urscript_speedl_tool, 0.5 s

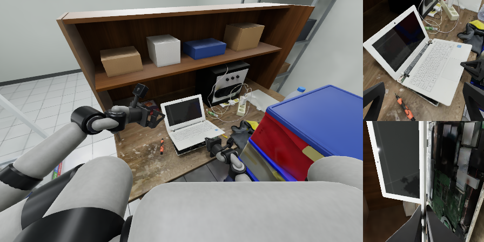R 142 596 434, -36 33 87, 13 95 -30, 4. L -113 365 404, 57 50 65, 79 -10 -61, 88. Base. Camera 699, 0 72 70, 100 0 0

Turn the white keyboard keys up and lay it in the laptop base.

speedl(in_tool([-0.005, -0.006, 0.003, 0.02, -0.01, 0.00]), a=5) # right
rq_move(255) # right
speedl(in_tool([0.000, 0.000, 0.000, 0.00, 0.00, 0.00]), a=5) # left
rq_move(1) # left
set_base([0.000, 0.000, 0.000])
